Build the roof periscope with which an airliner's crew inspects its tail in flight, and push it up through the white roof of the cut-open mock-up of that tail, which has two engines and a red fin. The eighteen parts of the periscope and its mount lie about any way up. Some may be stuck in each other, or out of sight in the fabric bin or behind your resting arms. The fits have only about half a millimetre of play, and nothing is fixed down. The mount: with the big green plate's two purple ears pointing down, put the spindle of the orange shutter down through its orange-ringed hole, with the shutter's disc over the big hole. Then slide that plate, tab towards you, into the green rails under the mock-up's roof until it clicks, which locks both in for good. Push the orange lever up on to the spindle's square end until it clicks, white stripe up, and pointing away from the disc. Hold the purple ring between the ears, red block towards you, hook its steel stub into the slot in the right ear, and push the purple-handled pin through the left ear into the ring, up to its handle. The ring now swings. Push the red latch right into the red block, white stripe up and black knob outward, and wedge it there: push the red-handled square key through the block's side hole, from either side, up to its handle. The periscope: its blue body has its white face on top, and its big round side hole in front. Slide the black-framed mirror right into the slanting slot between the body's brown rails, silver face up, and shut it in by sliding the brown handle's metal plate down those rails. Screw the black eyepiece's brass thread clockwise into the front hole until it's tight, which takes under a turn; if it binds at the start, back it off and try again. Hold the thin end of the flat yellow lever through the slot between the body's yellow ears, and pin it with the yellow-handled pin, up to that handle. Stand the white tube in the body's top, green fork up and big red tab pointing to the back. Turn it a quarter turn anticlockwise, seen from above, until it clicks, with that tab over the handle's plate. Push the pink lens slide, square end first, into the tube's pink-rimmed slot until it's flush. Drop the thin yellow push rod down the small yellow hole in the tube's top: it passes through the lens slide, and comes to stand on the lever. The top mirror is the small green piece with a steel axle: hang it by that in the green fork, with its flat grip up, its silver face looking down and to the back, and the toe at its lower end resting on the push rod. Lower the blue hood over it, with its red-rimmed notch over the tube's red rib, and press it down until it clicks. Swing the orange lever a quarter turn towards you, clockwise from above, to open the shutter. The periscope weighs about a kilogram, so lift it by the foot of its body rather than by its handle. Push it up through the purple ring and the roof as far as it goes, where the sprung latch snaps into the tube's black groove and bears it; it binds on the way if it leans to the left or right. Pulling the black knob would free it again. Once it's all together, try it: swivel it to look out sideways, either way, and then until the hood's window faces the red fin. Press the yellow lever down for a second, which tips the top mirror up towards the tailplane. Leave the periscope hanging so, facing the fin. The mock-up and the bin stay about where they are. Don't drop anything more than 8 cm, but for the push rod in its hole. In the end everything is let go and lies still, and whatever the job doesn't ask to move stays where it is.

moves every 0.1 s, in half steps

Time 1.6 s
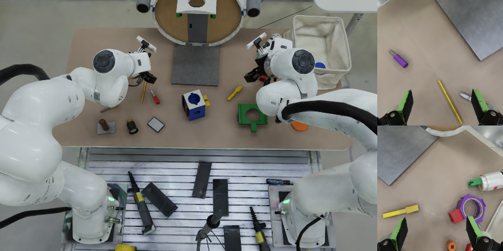C566 R562762426481582554580482557087e610663294 L453771431520585549582513444087e402661307

R520472485493516503500 L480464493496486499500
R539442469487530505500 L462428485491472496500
R550420457483536503500 L449398478488468499500
R546424456485536504500 L453406476487470498500
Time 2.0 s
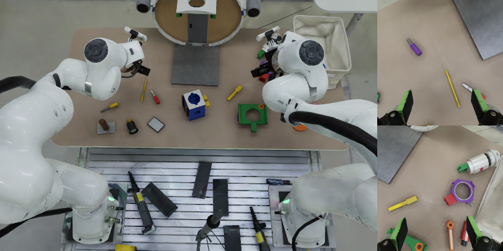C566 R569752421487585550590489543087e611665283 L447759428514587547590509457087e400663296

R546436464485536504500 L457416484487468498500
R548432463484534506500 L456414486490468497500
R548428460484534506500 L455410480490468497500
R547428462484534506500 L455412478490468497500
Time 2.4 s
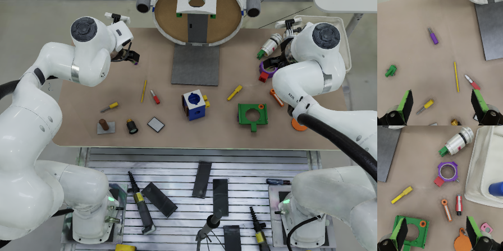C566 R580736413496591542599497516087e609670271 L436739424505591542598503482087e400666284

R547432462484536506500 L455412480487470498500
R545430461482536504500 L457412481487470498500
R526458477490520500500 L474448489491482499500
R506486495 L492484497
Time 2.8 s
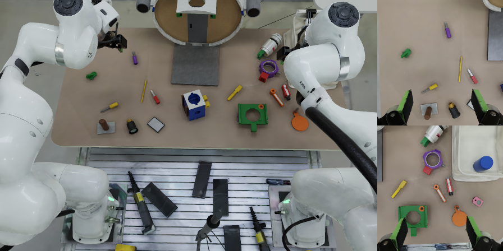C566 R587725407501594533600500497087e606672267 L429725421500594535600501498087e402667281

R498508503 L504510501
hold
hold
hold
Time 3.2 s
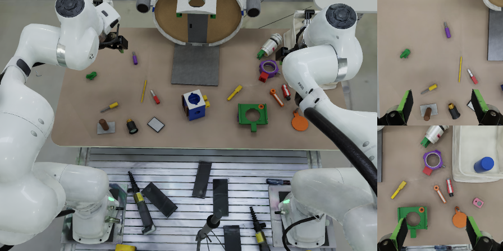C566 R586726407502594534600499497087e606671268 L430726422500593535600501498087e402667281

hold
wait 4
R507522500497514505460
R516546499491530509460
R519560501489534509460
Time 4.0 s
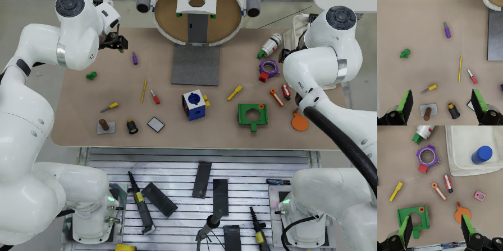C566 R589730406502595530599502486074e605671268 L430726422500594535600501498087e402667281

R517556504490534510460
R516552502492534511466
R518554498491534509475
R515556496493534507485
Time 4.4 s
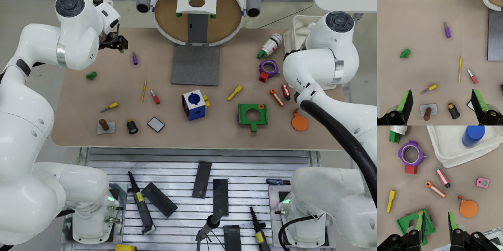C566 R593743406503598522590507458033e602669272 L430726422500594535600501498087e402667281

R515554496493536507494
R516554494494536508500
R517554493493534507500
R516554492493534507500
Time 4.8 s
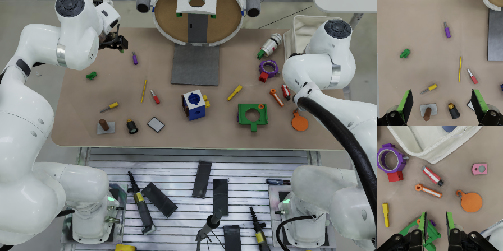C566 R597754404502599515576508435031e599668275 L430726422500594535600501498087e402667281

R517552490493536507500
R515550489494536505500
R516552487492536504500
R515552486492536504500
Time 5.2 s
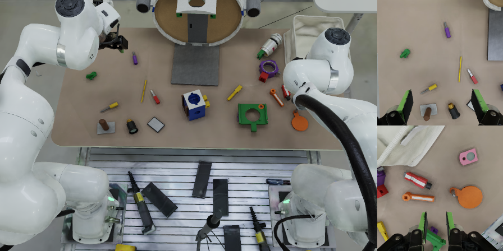C566 R601764401502600509555506417031e597668278 L430726422500594535600501498087e402667281

R518552486494536505500
R509530491498520503500
R507526490496516502500
R505524489495522504500
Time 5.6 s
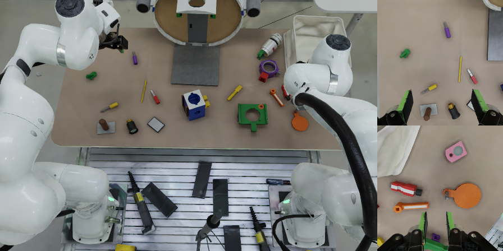C566 R603771398501600505539504408031e596667281 L430726422500594535600501498087e402667281

R511532488493522503500
R505520496499512502500
R501514498500510500500
R502514494499512502500
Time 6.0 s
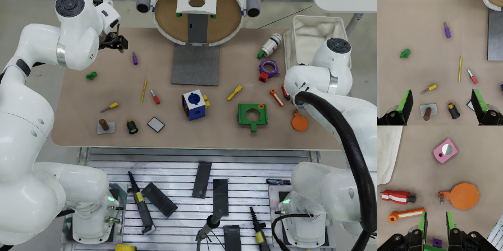C566 R605775396501600502529502404031e595666283 L430726422500594535600501498087e402667281

R505516493497510500500
R505514496499510502500
R502514497499510502500
R503516495499510502500
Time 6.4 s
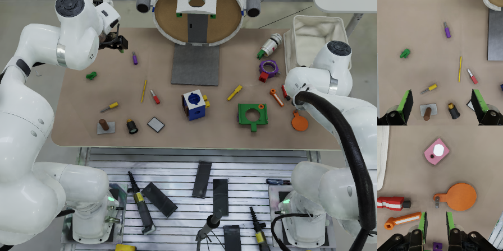C566 R606777395500600501523501403031e595666283 L430726422500594535600501498087e402667281

R502514497497510500500
R502510501
R499504502
hold
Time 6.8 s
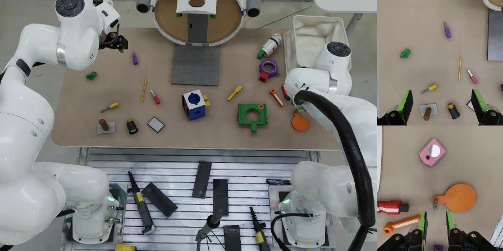C566 R606779394500600500518500402031e595666284 L430726422500594535600501498087e402667281

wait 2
R499516502502498501500
R498530503502496501500
R499536504
R499520504
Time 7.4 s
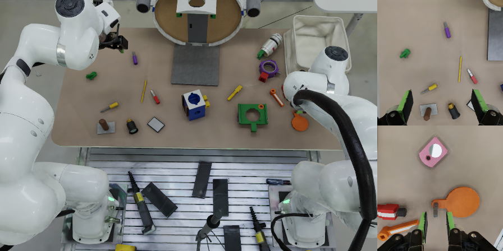C566 R606784395500600500520500402031e595665287 L430726422500594535600501498087e402667281

R498512503
R499512502500498500500
R499518502
R499514502
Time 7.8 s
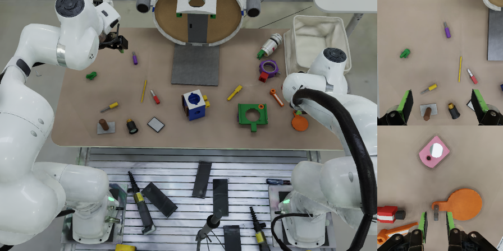C566 R606786395500600500521500402031e596665289 L430726422500594535600501498087e402667281

R499514502
R499514502
R499516502
R499510502
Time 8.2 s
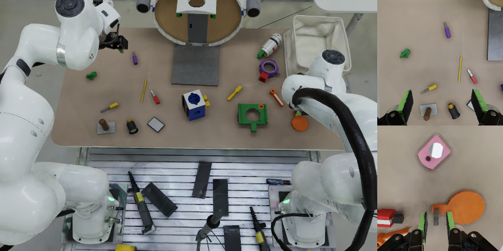C566 R606788395500600500521500402031e596664291 L430726422500594535600501498087e402667281

hold
hold
hold
R500500500500500500469
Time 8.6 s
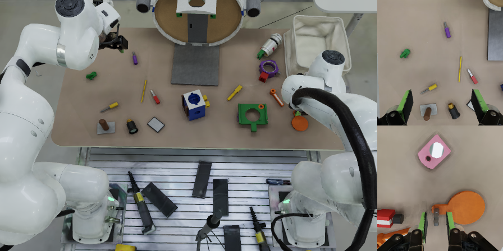C566 R606789395500600500521500402029e596664291 L430726422500594535600501498087e402667281

R500500500500500500469
R500500500500500500472
R500500500500500500482
R500500500500500500491
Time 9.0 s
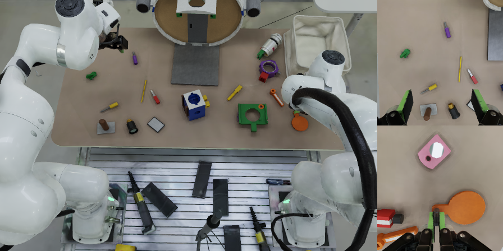C566 R606789395500600500521500402008e596664291 L430726422500594535600501498087e402667281

R500500500500500500492
R500500500500500500492
R500500500500500500492
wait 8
R498472499499500502492
R497442498499500504492
R485428487499500519492
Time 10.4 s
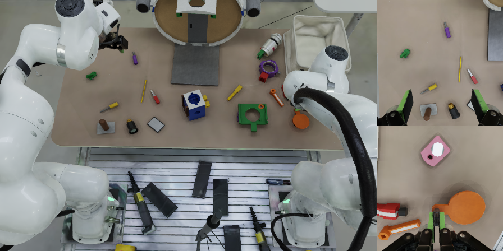C566 R605784395499600500521500402008e596665288 L430726422500594535600501498087e402667281

R471438475500502532492
R463458469499502539492
R462462471499502539492
R461464472499502539492
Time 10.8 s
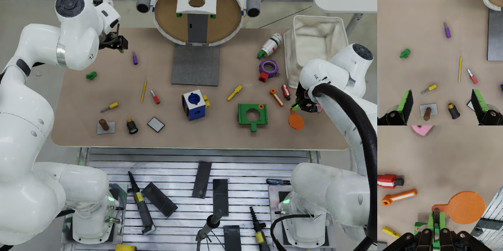C566 R598772389471596500517505402008e598667278 L430726422500594535600501498087e401667281

R464466474499502539492
R468472482500502534492 L530502496499502492460
R474476489501502530492 L560504491496506482460
R476480493500500524492 L579506490495508477460
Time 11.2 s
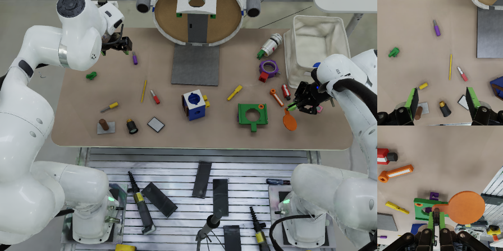C566 R592767386449586500514509401008e602668275 L438726420509594534600493495069e400667282

R483486493498500516492 L546504498496504485467
R483486496500500517492 L544502500498504486477
R480482498499502522492 L560502496496506482487
R478478497500502527492 L579504492495508477500
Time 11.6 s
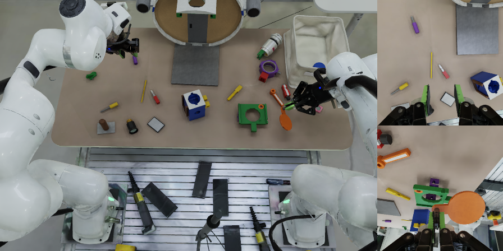C566 R588763385438578501511510401008e604668275 L449727418521593530598480492040e398666284

R486486500500500517492 L547504499496504485500
R484486501500500517492 L544502500496504485500
R479482502499500522492 L560502496496504482500
R476476503500500527492 L578504494493508478500
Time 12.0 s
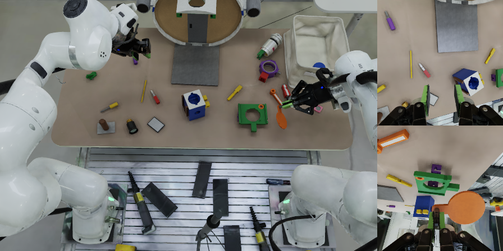C566 R584760386427568502509512401008e606667277 L461728417534590526594468489040e397665287

R487484501498500516492 L547504499496504488500
R486484502498500516492 L546500498496504485500
R479480505499502522492 L560500496497504480500
R477478505500502527492 L579504492495508477500
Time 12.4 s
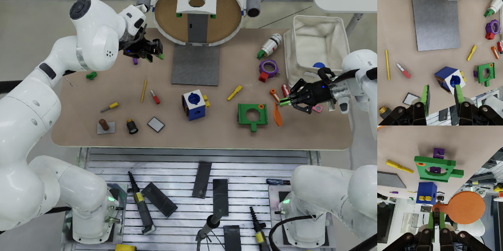C566 R581757386419559502506512401008e608666279 L471727415544587523590458488040e396664290

R488488504501500516492 L547506499496504488500
R485484504500500517492e502494518 L546502498496504485500
R480478508499500522492e504492525 L560498496496506482500
R477478511500500527492 L578506494495508477500
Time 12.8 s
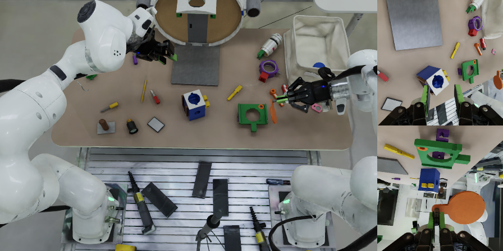C566 R577753387412547503503513401008e610665283 L482728413555582518584447486040e395663295

R489488509500500514492 L548506502496504485500
R487484508500502517492 L544500500496504485500
R481478509499502522492 L558498495496506482500
R476478513500502527492 L582504492495506477500
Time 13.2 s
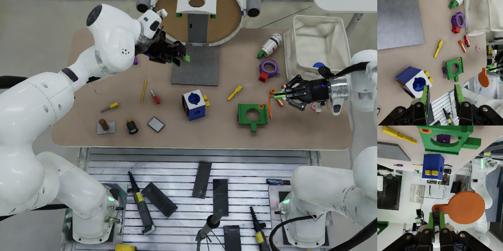C566 R574749389405532505499513401008e612664288 L496729412566574512575435485040e396662301

R486490510501500516492 L549506503498502486500
R486484512500500517492 L544500500498504486500
R484476516499500522492 L556496493496506482500
R479478519500500527492 L579506492495508477500
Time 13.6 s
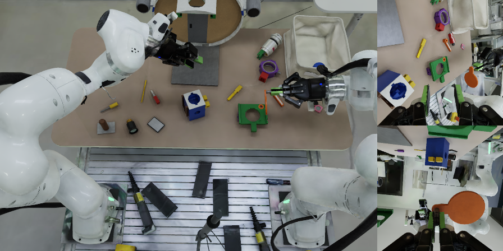C566 R570746392402518505497512401008e614663295 L508730410575566507566426484040e399661306

R485490514501500516492 L550508502496504485500
R487484515500500517492 L546500501496504485500
R485476521499502522492 L557496496496504482500
R479476527499502526492 L579504492495506477500
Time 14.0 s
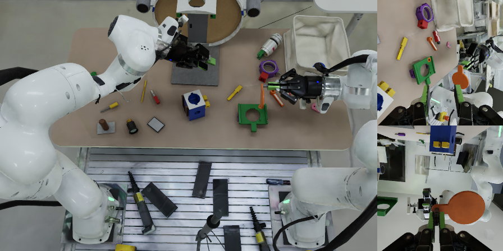C566 R568742395400506506494512401008e615662302 L517729409582557503557419485040e402661312

R486490517500500514492 L552506503498504486500
R487482518500500517492 L545500502498504486500
R485476524501502523492 L555496495494504481500
R479482529499500526492 L573506493493506478500
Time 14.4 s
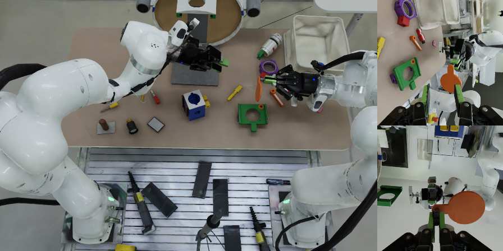C566 R564739401401490508491510401008e615662311 L531731407589546497545412486040e408662318

R485492521501500516492 L550508502498504486500
R491484516501500513492 L537496504498502489500
R494484513501500513492 L534496497496502488500
R489488512500500514492 L540504496498504489500
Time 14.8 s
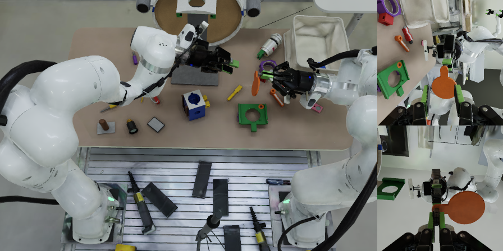C566 R562737404402480508490509401008e615663319 L539731406592538494537408487040e413663322

R491494513500500510492 L532506503499502492500
R493490510500500507492 L522498503499500492500
R495490507501500506492 L517498500499502494500
R494494505500500507492 L518502498499502494500
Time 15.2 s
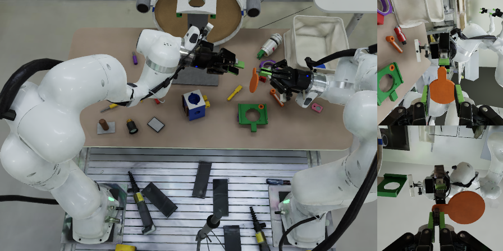C566 R560735406404475509489508401008e614664322 L543731406594533492532406487040e416663325

R494496505500500507492 L518500503
R495494507 L518502503499500494500
R495494507501500506492 L517502500
R498496503 L513502502498500496500
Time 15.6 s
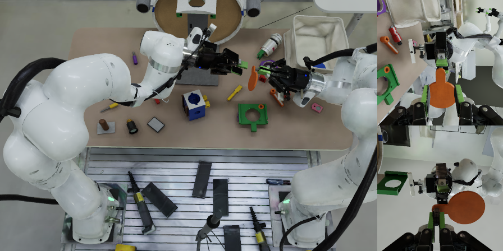C566 R559735407405471509488508401008e614664324 L546731405595531492530405488040e418664326

L506500502
L502500504
R501494498 L499500504
R500496497
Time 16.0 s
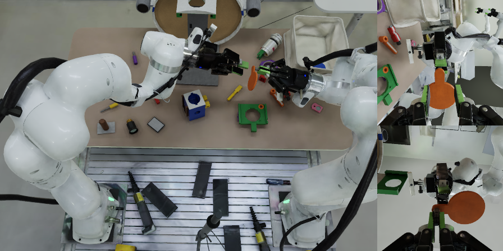C566 R559735407405471509488508401008e614664326 L546731405595530491529405488040e418664327

hold
hold
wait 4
L514506500
L524510500
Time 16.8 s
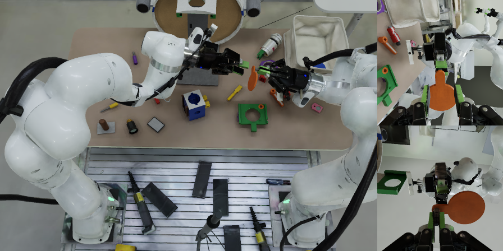C566 R559734407405471509488508401008e614664325 L548732406595530491529405488040e419664327

L528514503500500497500
L518508503
L512504501
L513502499
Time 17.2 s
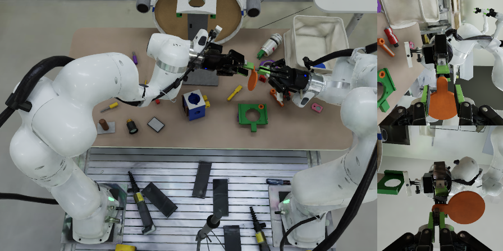C566 R559734407405471509488508401008e614664325 L551733406595528491527404489040e421665330

L514504500
L514506500
L513504499
L511502498
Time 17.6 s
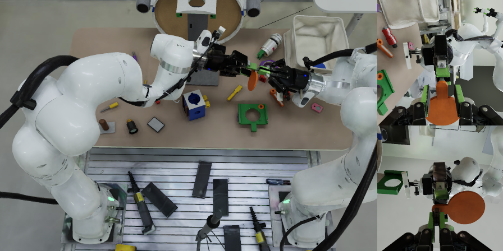C566 R559734407405471509488508401008e614664325 L554734406595528491527404489040e423666331

L507502500
hold
hold
hold
hold
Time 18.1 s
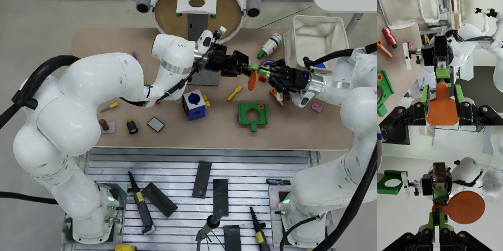C566 R559734407405471509488508401008e614664325 L555734406595528491527405489040e424666331

L500500500500500500460
L500500500500500500460
L500500500500500500464
L500500500500500500475
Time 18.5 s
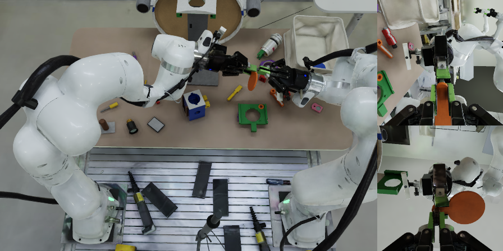C566 R559734407405471509488508401008e614664325 L555734406595528491527405489018e424666331

L500500500500500500482
L500500500500500500483
L500500500500500500483
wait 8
R500500500500500500515
R500500500500500500515
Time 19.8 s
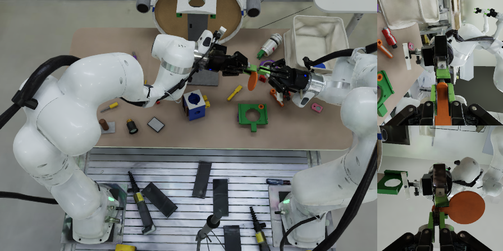C566 R559734407405471509488508401012e614664325 L555734406595528491527405489018e424666331

R500500500500500500515
R500500500500500500506
hold
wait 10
R526508499
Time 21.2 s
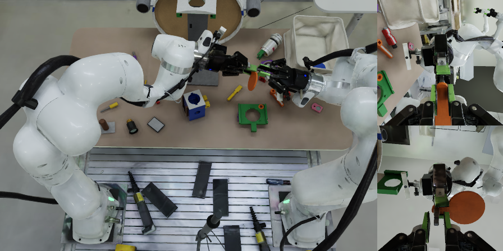C566 R560734407405471509488508401023e614664325 L555734406595528491527405489018e424666331

R552516496
R573510488 L506514495505506513490
R571498479500502500500 L511528491512512528490
R551470473501504498500 L516528492512514531490
